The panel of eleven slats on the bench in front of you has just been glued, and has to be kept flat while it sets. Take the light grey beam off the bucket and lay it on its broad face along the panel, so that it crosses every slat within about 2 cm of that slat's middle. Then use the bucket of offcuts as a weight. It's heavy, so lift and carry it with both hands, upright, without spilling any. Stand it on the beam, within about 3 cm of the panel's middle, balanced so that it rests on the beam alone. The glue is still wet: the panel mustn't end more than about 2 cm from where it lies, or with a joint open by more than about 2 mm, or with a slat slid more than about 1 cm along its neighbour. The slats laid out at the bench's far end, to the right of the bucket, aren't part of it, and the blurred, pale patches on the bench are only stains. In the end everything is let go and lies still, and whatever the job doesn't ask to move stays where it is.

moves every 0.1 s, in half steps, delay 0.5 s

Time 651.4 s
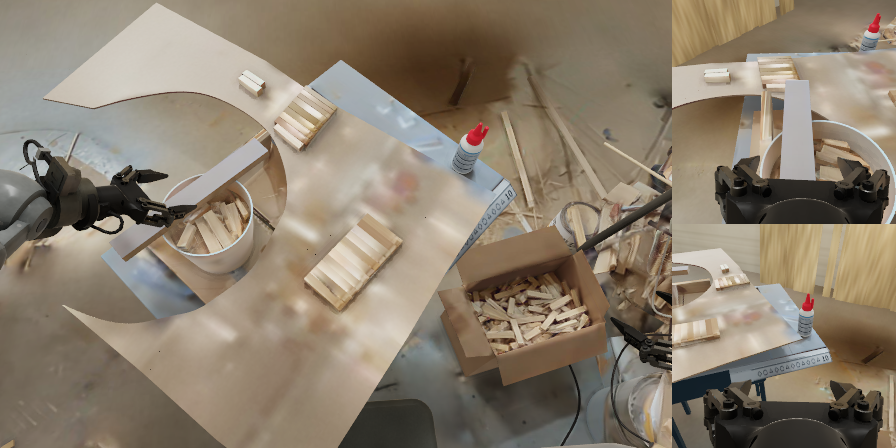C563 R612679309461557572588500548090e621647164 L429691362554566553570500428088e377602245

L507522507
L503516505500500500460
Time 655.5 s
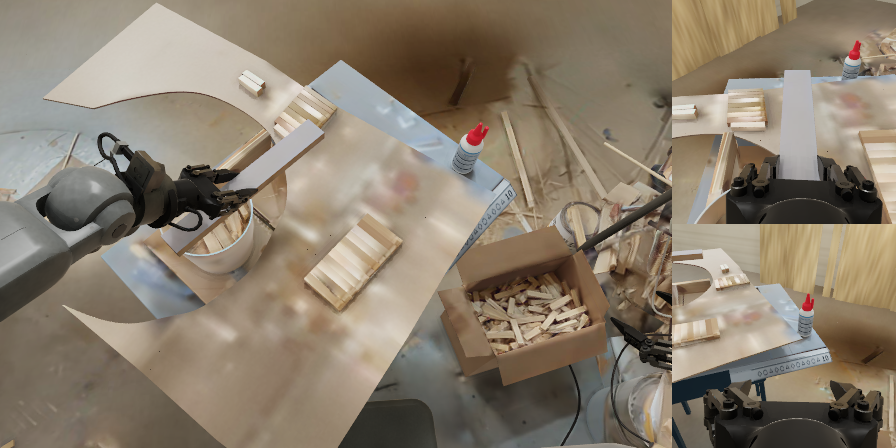C563 R612679309461557572588500548090e621647164 L463682360551564557572504431044e384594252

L594584425492494499490e572530575
L568566432492496501490e558528554
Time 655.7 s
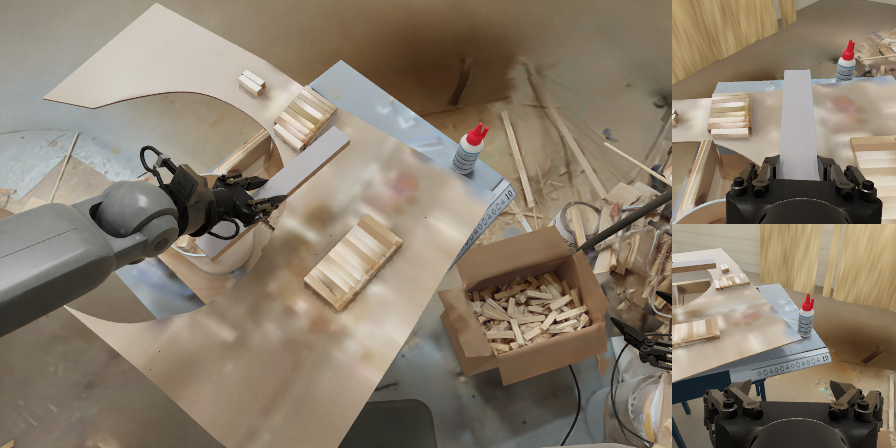C563 R612679309461557572588500548090e621647164 L476689360551563558572505431044e390593262

L543542452494498499490e535520532
L517518481e514510513
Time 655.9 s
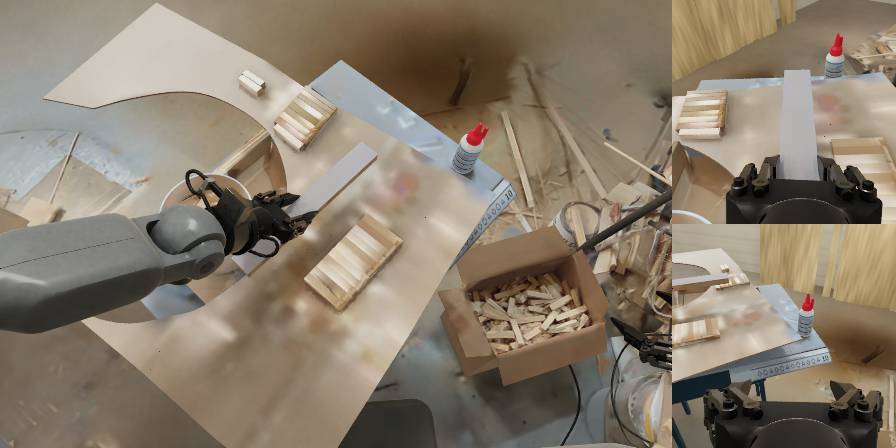C563 R612679309461557572588500548090e621647164 L490698356550563559573505432044e398593272

L503508492
L501504496
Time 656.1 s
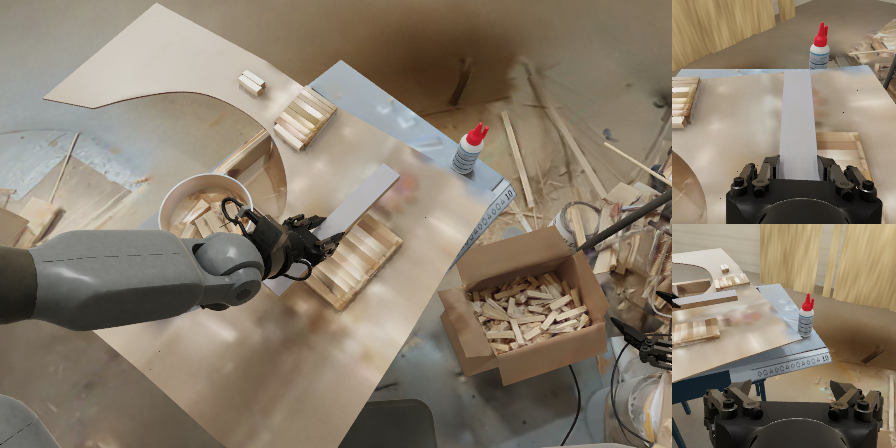C563 R612679309461557572588500548090e621647164 L501707350550564559575503434044e406596281

L501504496
L501504496
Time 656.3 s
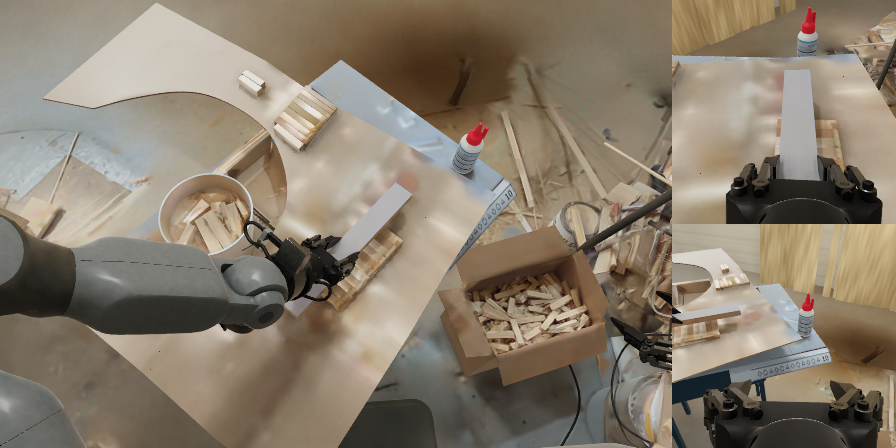C563 R612679309461557572588500548090e621647164 L507713344549565558576501435044e411598286

hold
hold
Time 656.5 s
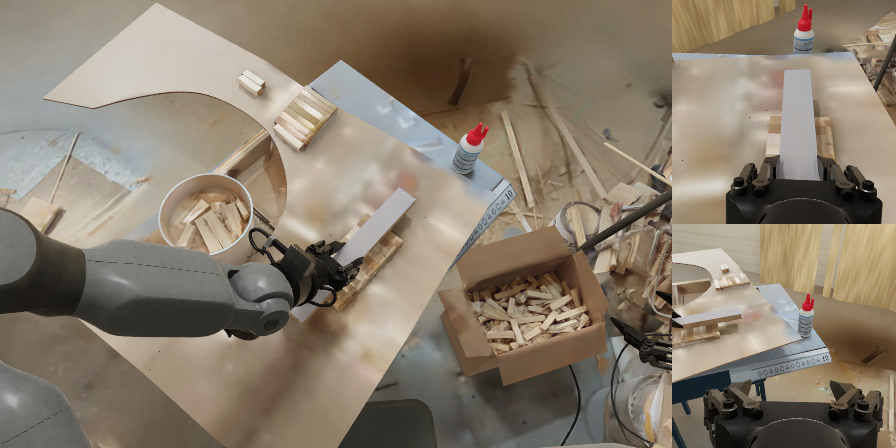C563 R612679309461557572588500548090e621647164 L508714343549565558576501435044e412599287

hold
hold
L500508498
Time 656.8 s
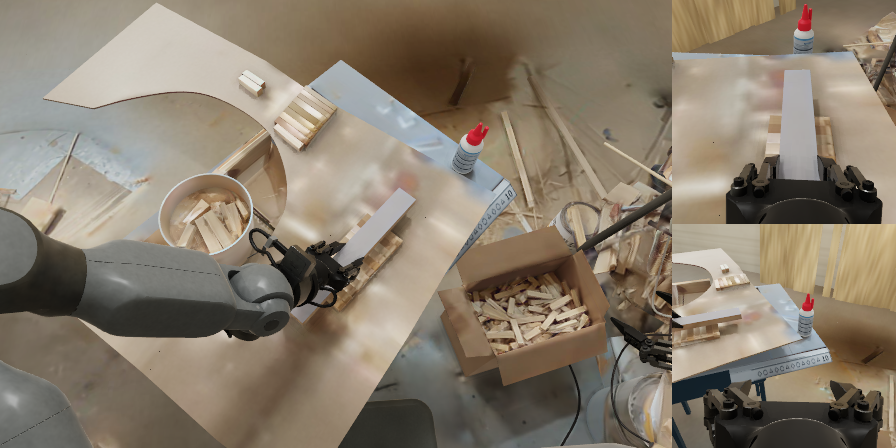C563 R612679309461557572588500548090e621647164 L508714342549565558576501435044e413599287

L502516498500502500490
L500518498
L500514502
L500510502
L500506502
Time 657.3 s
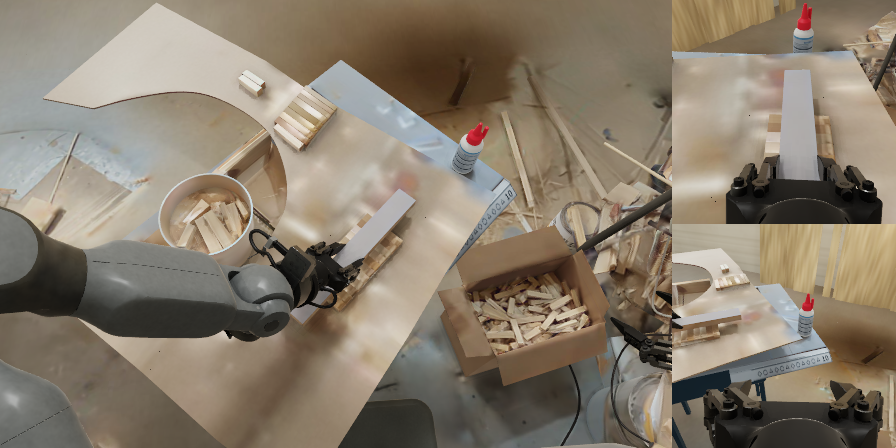C563 R612679309461557572588500548090e621647164 L508714342549565558576500435044e413599287

L499502504500500502522
L499500504500500500522
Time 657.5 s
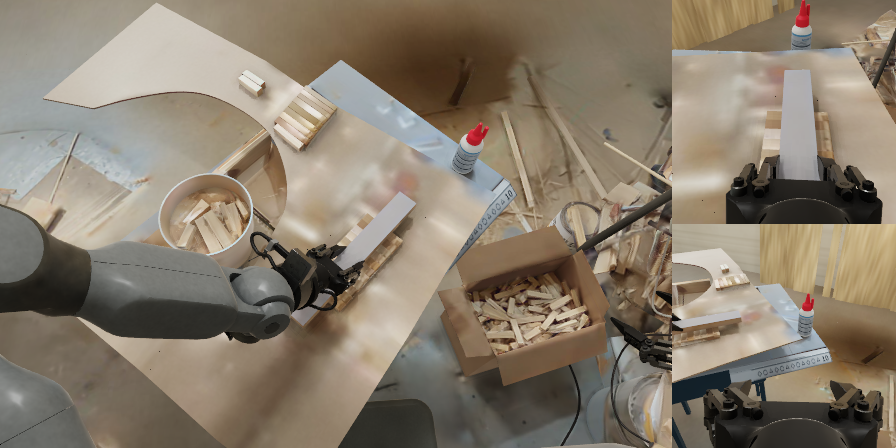C563 R612679309461557572588500548090e621647164 L509716342549565557576500435044e413600288

L499498504500500500520
L498500502500500500506
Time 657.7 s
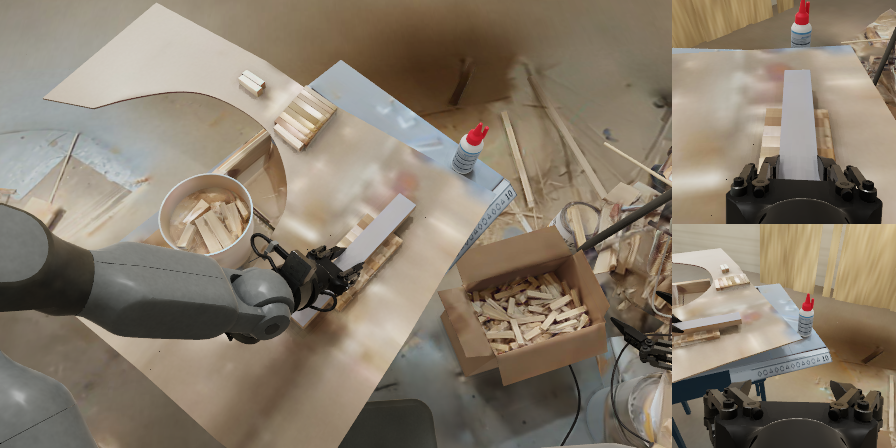C563 R612679309461557572588500548090e621647164 L509718341549565557576500435044e413601288

hold
hold
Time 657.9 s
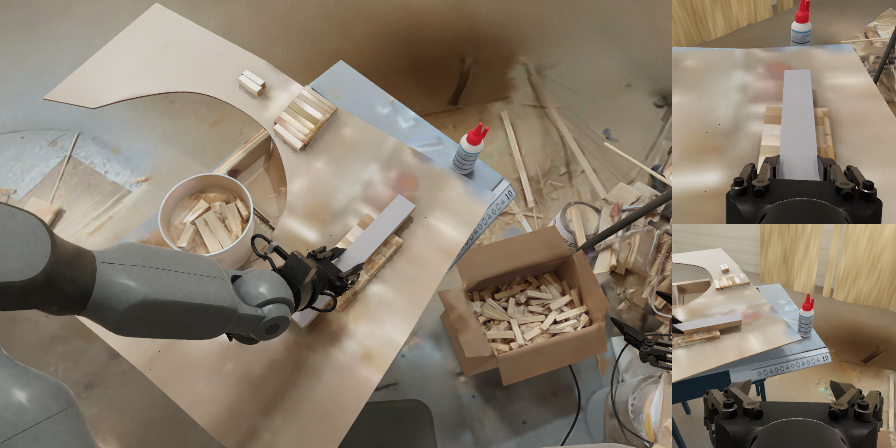C563 R612679309461557572588500548090e621647164 L509718341549566557576500435044e414602289

hold
L500482502
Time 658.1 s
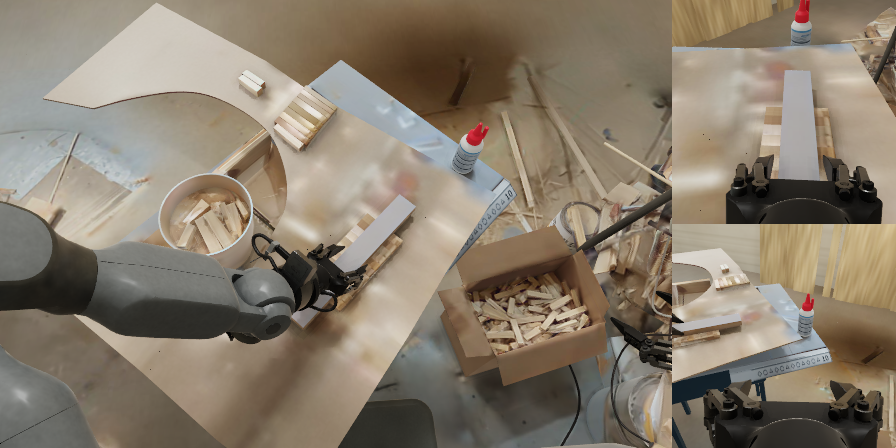C563 R612679309461557572588500548090e621647164 L509718342549566557576500435061e414601289

L500462502
L479436505498496500493
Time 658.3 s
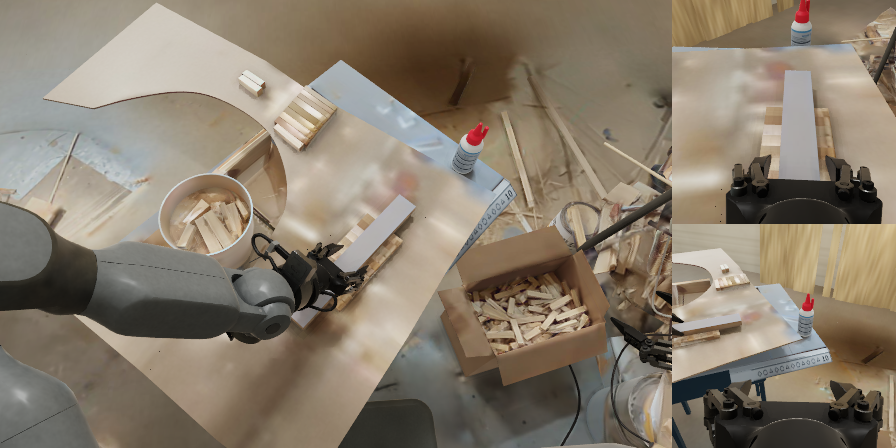C563 R612679309461557572588500548090e621647164 L509718342549566557576500435064e414601289

L457424505496494499493
L438422510496490499485
L426432508494488501488
L421438509492488501482
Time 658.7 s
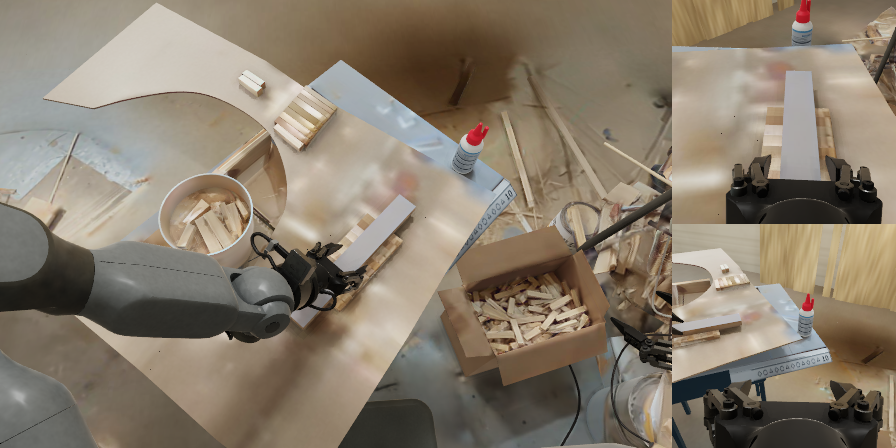C563 R612679309461557572588500548090e621647164 L508716342549566557576500435064e413600288

L421436511494488501487
L434446509496488501486
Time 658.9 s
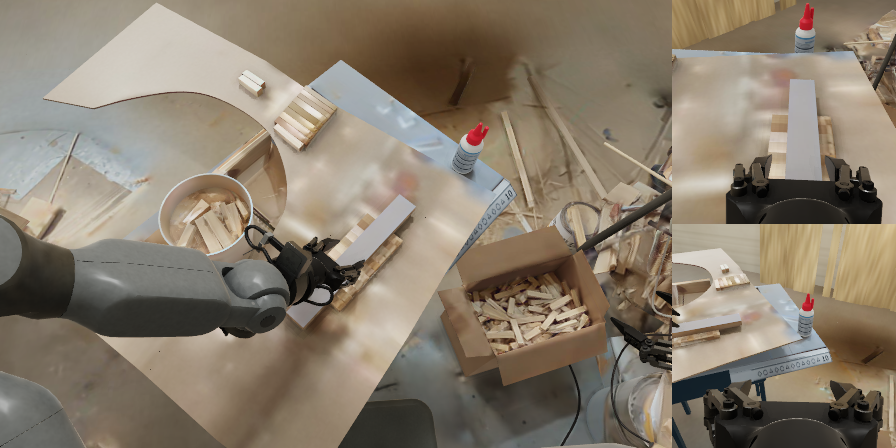C563 R612679309461557572588500548090e621647164 L505710342548567557577499436061e410596283

L450458506496492499492
L475478502
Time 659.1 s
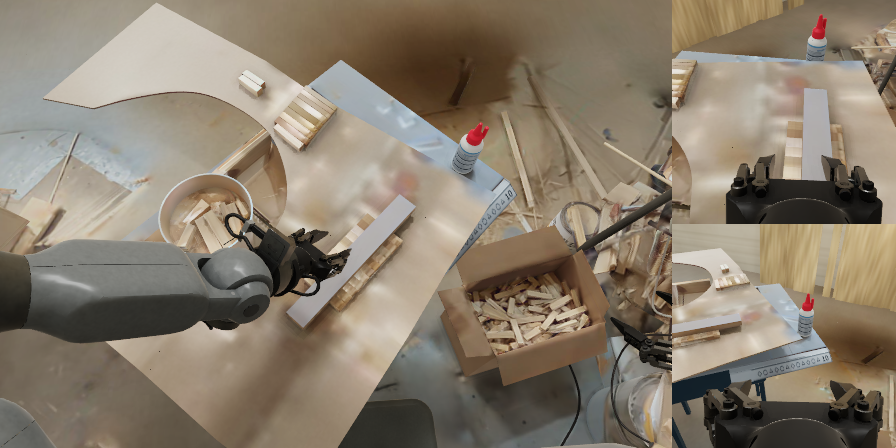C563 R612679309461557572588500548090e621647164 L499702343546568557579498439052e404591276

L489492504
hold
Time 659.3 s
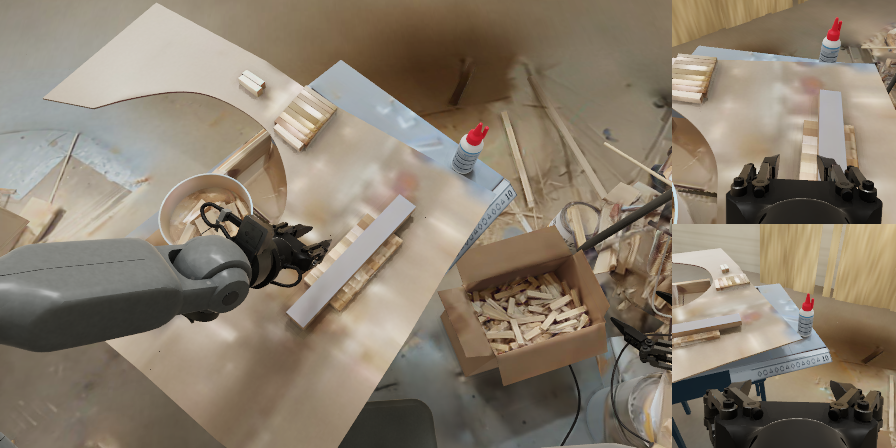C563 R612679309461557572588500548090e621647164 L490696344543570557582496443042e399587269

hold
hold
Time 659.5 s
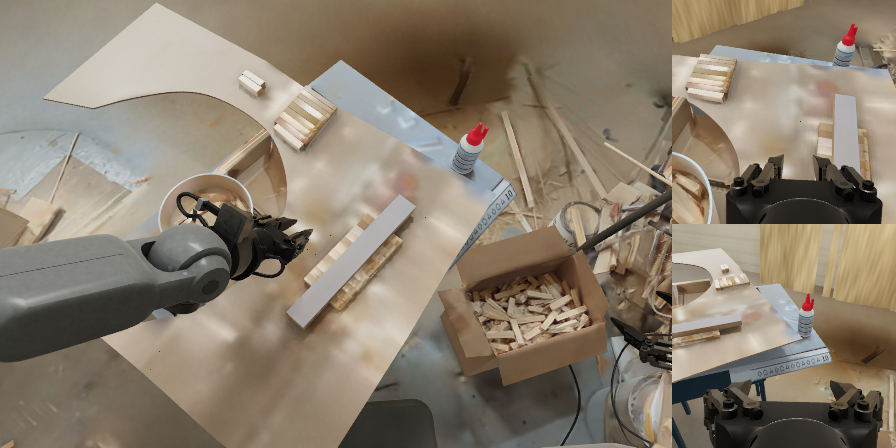C563 R612679309461557572588500548090e621647164 L484691345541571557584495446034e395585263

L461506514495494503500e497496491
L365518544487478506500e483494469
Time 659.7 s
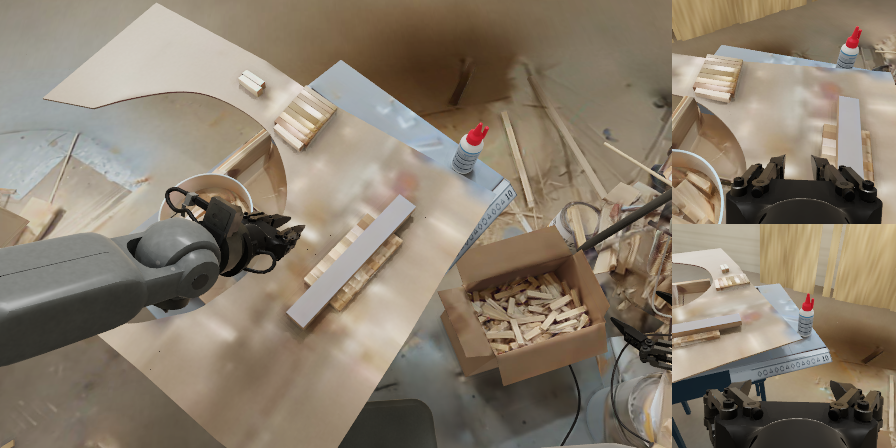C563 R612679309461557572588500548090e621647164 L482689345541571557584495447031e394584260

L252526565477458506500e469496442
L187524554471446503500e461498429
L204512523474448500500e467502433
L299502502484464497500e477502454
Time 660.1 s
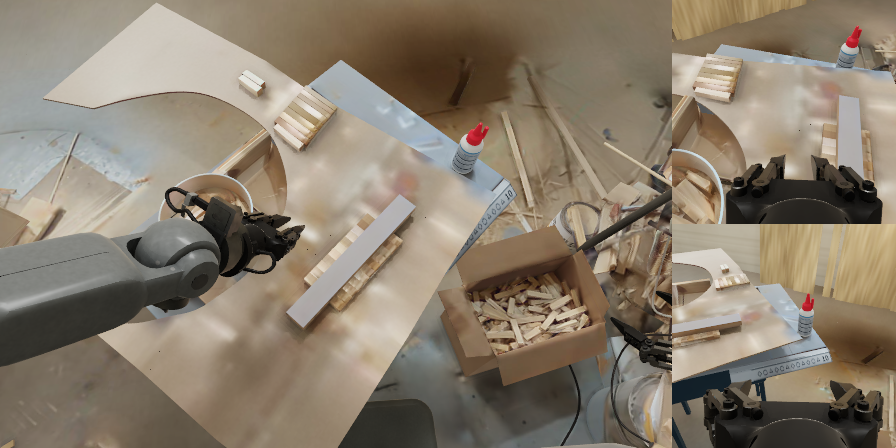C563 R612679309461557572588500548090e621647164 L481690345540572557585495447031e394584259

L413498501496484497500e491500480
L482498501
